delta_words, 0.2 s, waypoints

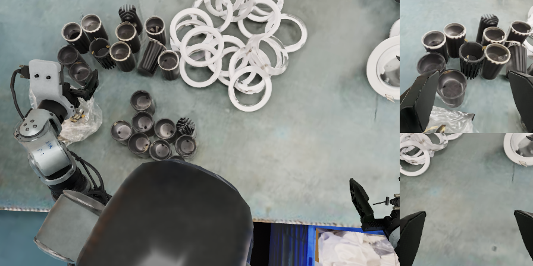R 305 540 26, -6 61 79, 100 7 2, 82. L -247 596 254, 17 44 88, 98 -4 -18, 66. Camera 734, 0 98 21, 100 0 0

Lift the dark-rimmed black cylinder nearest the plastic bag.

L left 9 down 8 away 3 tipnear 2 ccw 6 tipleft 1 close 1
